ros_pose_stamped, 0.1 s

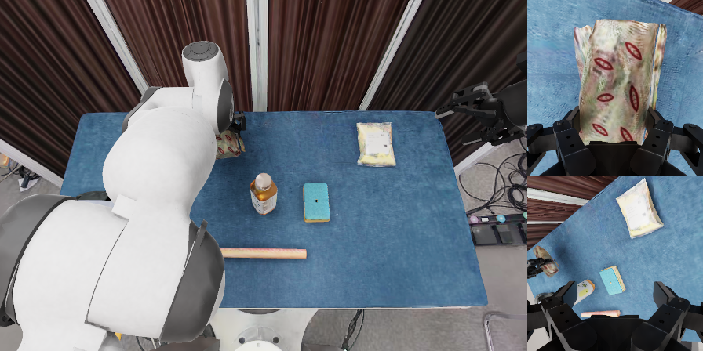R 569 -373 320, 13 48 -87, -33 -80 -50, 85. L 643 139 93, -2 -1 -100, 34 -94 1, 67. Camera 199 -8 883, 39 3 -92, 6 -100 -1
right_pose: {position: {x: 0.5692, y: -0.3733, z: 0.3199}, orientation: {x: -0.949, y: 0.178, z: -0.018, w: 0.259}}
right_gripper: {position: 0.0847}
left_pose: {position: {x: 0.6432, y: 0.1390, z: 0.0929}, orientation: {x: 0.985, y: 0.170, z: -0.011, w: 0.005}}
left_gripper: {position: 0.0669}

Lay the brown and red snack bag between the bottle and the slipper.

right_pose: {position: {x: 0.5693, y: -0.3734, z: 0.3199}, orientation: {x: -0.949, y: 0.178, z: -0.018, w: 0.259}}
right_gripper: {position: 0.0845}
left_pose: {position: {x: 0.6101, y: 0.1654, z: 0.0995}, orientation: {x: 0.986, y: 0.166, z: 0.000, w: 0.000}}
